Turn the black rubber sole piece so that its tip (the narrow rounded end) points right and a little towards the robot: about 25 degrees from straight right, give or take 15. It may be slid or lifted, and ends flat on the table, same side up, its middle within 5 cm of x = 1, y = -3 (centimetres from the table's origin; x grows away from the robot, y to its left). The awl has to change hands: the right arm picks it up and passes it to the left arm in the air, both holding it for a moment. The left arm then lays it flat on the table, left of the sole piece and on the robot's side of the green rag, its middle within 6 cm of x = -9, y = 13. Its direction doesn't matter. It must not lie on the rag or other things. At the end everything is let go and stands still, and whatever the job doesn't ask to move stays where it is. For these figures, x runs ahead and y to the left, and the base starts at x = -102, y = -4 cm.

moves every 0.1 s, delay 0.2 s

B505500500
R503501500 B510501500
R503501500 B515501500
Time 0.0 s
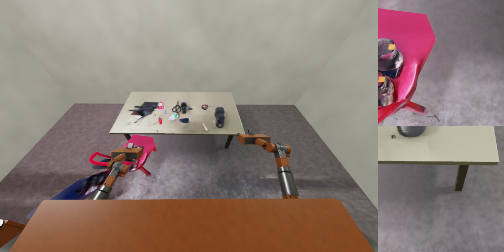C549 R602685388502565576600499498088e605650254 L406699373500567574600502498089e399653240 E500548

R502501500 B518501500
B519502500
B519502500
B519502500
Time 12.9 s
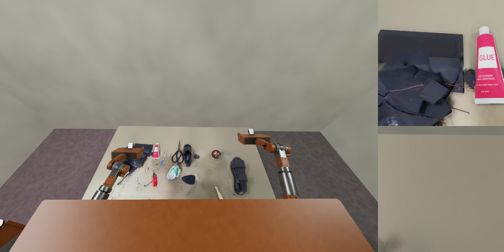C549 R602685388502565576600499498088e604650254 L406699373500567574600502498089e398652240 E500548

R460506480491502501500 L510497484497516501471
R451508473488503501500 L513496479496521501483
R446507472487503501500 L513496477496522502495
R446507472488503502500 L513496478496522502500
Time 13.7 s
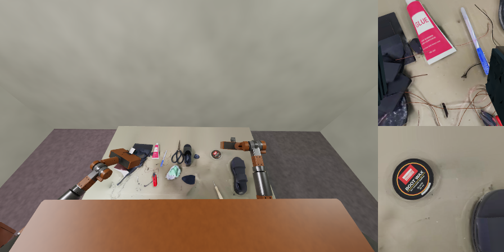C549 R569692367506586551599499489088e578650255 L417697358534574558586501448049e361639243 E500548

R445507472488517504500 L513496479497521503500
R446507471488522504500 L513494480497522503500
R448507472489527506500 L513495479498522504500
R449506474490532507500 L512495480499521504500
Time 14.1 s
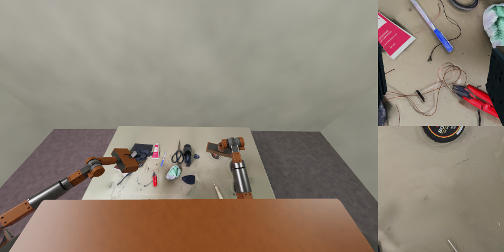C549 R547696355512594532594500467088e558644257 L424696348548578540564500424049e347627252 E500548

R454506476491534507500 L513495479498521504500
R458504478493534508500e478483509 L514494480498521504500
R463504480495534508500e487489506 L515494481499521504500
R469505484496534506500 L515495480499521503500
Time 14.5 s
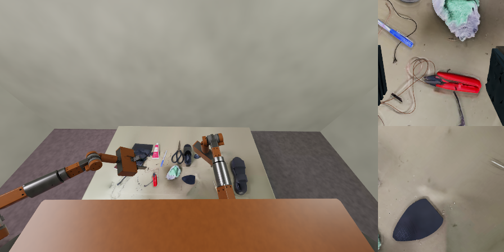C549 R527699344512599511567500425088e541634261 L430694338553582521536500407049e341618263 E500548

R470504484497535507500 L515495480499522503500
R471504484498535507500 L514495480500521504500
R478503487499528506500e498501494 L512495484500517503500
R483502490500520505500e505506495 L510497488500513502500e512510506
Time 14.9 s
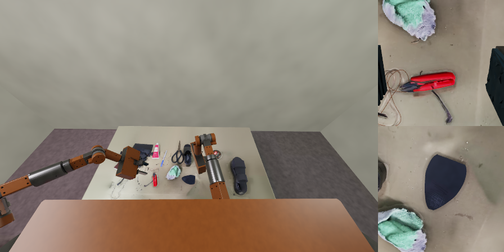C549 R516701337506600501525500403088e535630262 L436692329553585504508500400049e342615272 E500548

R495502496500510501500 L506498495500506501500e509510500
R499501499 L502499499
hold
hold
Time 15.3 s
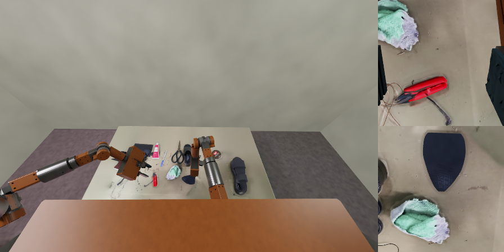C549 R509702333500600500493500400088e535630259 L440690325550586494488500401049e346617276 E500548

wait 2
R500507500e500507499 L500507500e500507500
R500514500e500514499 L500514500e501514500
R500518500e500518499 L500518500e501518500
R500518500e500518499 L500518500e500518501
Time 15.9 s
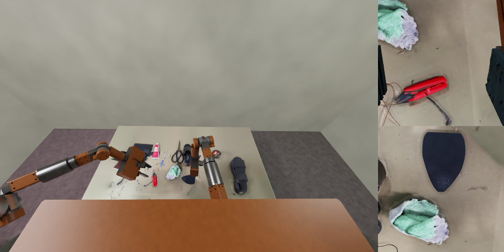C549 R509702333500600500494500400088e535630260 L440690325550586494488500401049e346617276 E500548

R500518500e500519499 L500518500e500518501
R500518500e500519499 L501518500e501518500
R499518500e500518499 L500518500e501518500
R500518500e500518499 L500518501e500518500
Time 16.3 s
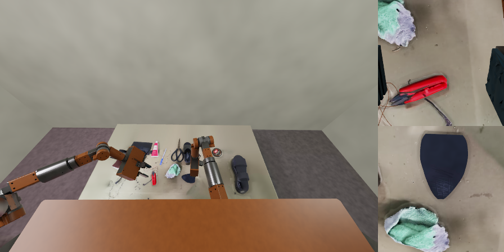C549 R509702333499600500494500400088e534630259 L440690324550586494488500401049e346617276 E500548

R500518499e500518499 L500518500e500518500
R500518500e500518499 L500518500e500518500
R500518500e500518499 L500518500e500518500
R500518500e501518499 L500518500e500518500
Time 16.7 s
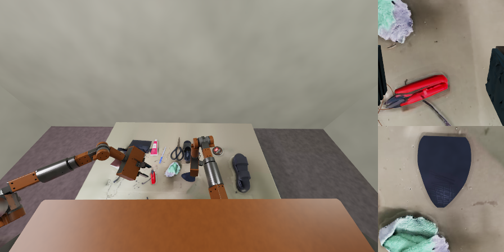C549 R509702333499600500494500400088e534630260 L440690324550586494488500401049e346617276 E500548

R500518500e501518499 L500518500e500518500
R500518500e500518499 L500518500e500518500
R500518500e500518499 L500518500e500518500
R500512500e500512499 L500511501e500512500
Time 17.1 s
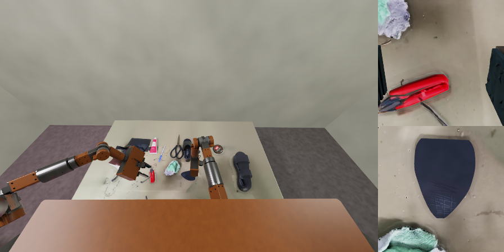C549 R509702333499600500494500400088e534630259 L440690324550586494488500401049e346617276 E500548

R500506500e500506499 L500506500e500506500
R500503500e500504499 L500503500e500503500
R500503500e500504499 L500503500e500503501
R500503500e499505499 L500503500e499504501
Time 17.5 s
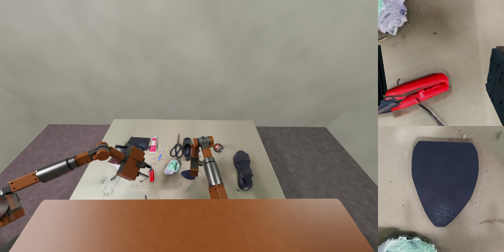C549 R509702333500600500494499400088e534630260 L440691324550587494489500401049e346617276 E500548

R500503500e499506499 L500503500e499504501
R500503499e498506498 L500503500e499505501
R500504500e499505499 L500504500e500504500
R500503500e500504499 L500503500e500503500
